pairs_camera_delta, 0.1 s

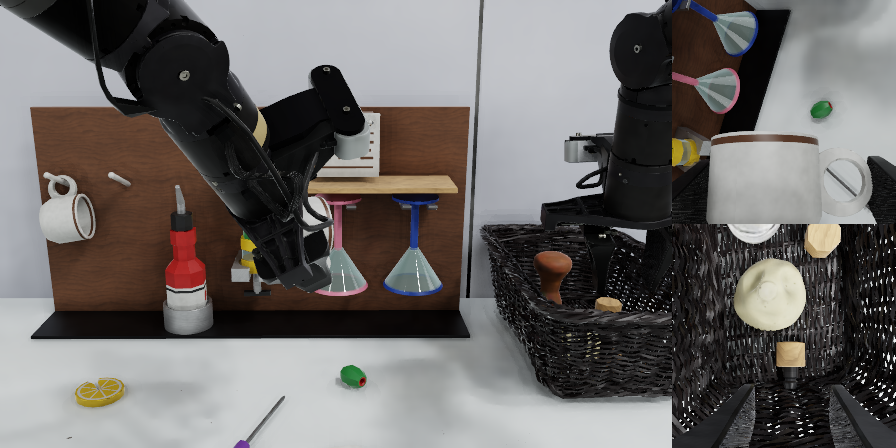R 277 51 661, 8 85 51, 100 -4 -8, 41. L -29 13 573, 32 52 79, 31 74 -60, 79. Camera 355, 0 -96 -28

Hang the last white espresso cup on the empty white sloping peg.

R: position x=-6 y=-8 z=+4 rotation rx=+1.3 ry=+0.1 rz=+0.0 grip=+40 | L: position x=-6 y=-25 z=+0 rotation rx=-1.3 ry=-3.5 rz=-16.1 grip=-11
